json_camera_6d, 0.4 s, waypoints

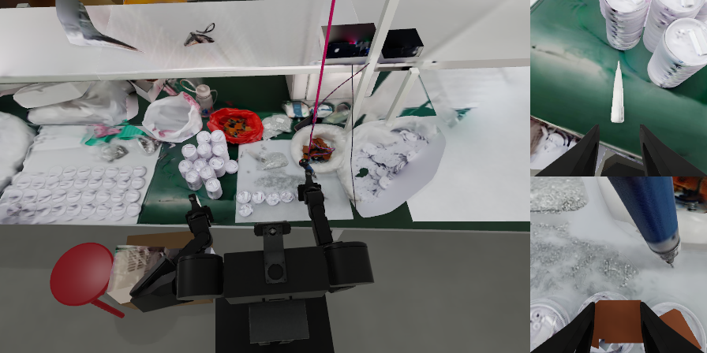R 186 50 1459, -8 -24 97, 99 -12 5, 40. L -281 150 1358, -22 -20 96, 94 -31 15, 37. Camera 1351, -1 -48 -88
{"right": {"position": [0.186, 0.050, 1.459], "rotation": [-0.103, -0.963, -0.248, 0.991, -0.119, 0.053], "gripper": 0.040}, "left": {"position": [-0.281, 0.150, 1.358], "rotation": [-0.265, -0.930, -0.254, 0.940, -0.308, 0.147], "gripper": 0.037}}

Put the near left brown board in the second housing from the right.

{"right": {"position": [0.177, 0.060, 1.465], "rotation": [-0.100, -0.968, -0.229, 0.991, -0.118, 0.068], "gripper": 0.036}, "left": {"position": [-0.281, 0.150, 1.359], "rotation": [-0.265, -0.931, -0.252, 0.940, -0.307, 0.147], "gripper": 0.038}}
